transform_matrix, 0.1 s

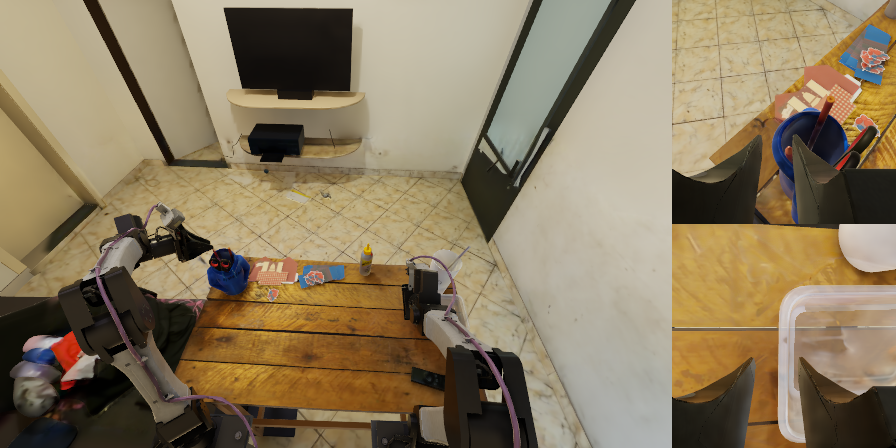R 323 -292 52, 64 -10 -76, -1 -99 12, 32. L 447 355 194, 61 -75 -24, -76 -64 6, 23. Camera -88 -64 832, 70 2 -71, 3 -100 0
right matrix: 0.767 -0.014 0.641 0.323 0.069 -0.992 -0.105 -0.292 0.638 0.125 -0.760 0.052; gripper: 0.032
left matrix: 0.199 -0.763 0.615 0.447 -0.146 -0.643 -0.752 0.355 0.969 0.060 -0.239 0.194; gripper: 0.023

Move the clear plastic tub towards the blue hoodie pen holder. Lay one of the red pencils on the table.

right matrix: 0.770 -0.013 0.638 0.325 0.069 -0.992 -0.103 -0.295 0.634 0.124 -0.763 0.045
left matrix: 0.241 -0.761 0.602 0.443 -0.129 -0.640 -0.757 0.346 0.962 0.105 -0.253 0.179; gripper: 0.022
